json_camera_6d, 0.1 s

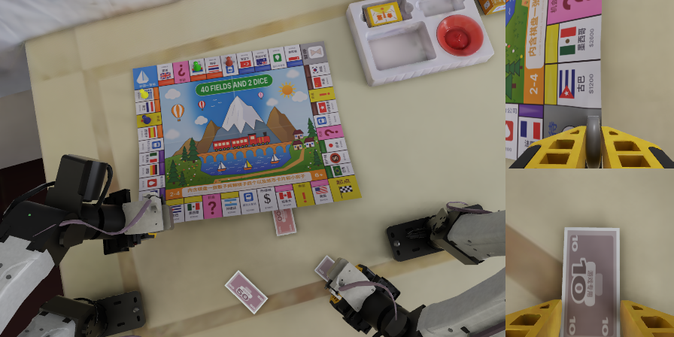R 181 226 761, -35 -17 92, 64 -76 10, 39. L -189 101 733, 49 13 86, 15 96 -23, 9. Camera 813, -3 -22 -98
{"right": {"position": [0.181, 0.226, 0.761], "rotation": [-0.683, -0.626, -0.376, 0.642, -0.760, 0.100], "gripper": 0.039}, "left": {"position": [-0.189, 0.101, 0.733], "rotation": [0.855, -0.248, -0.455, 0.155, 0.960, -0.233], "gripper": 0.009}}

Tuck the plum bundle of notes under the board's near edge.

{"right": {"position": [0.173, 0.231, 0.744], "rotation": [-0.666, -0.646, -0.372, 0.644, -0.750, 0.150], "gripper": 0.035}, "left": {"position": [-0.189, 0.101, 0.732], "rotation": [0.855, -0.247, -0.456, 0.154, 0.960, -0.233], "gripper": 0.004}}
